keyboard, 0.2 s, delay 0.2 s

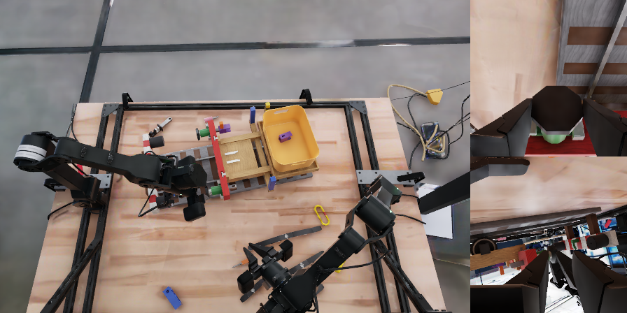R 26 933 148, -62 39 68, -78 -22 -58, 17. L -104 916 313, 49 87 11, -23 0 97, 38. Camera 1017, -1 90 43, 100 1 0

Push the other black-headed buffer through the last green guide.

L> d2 x38
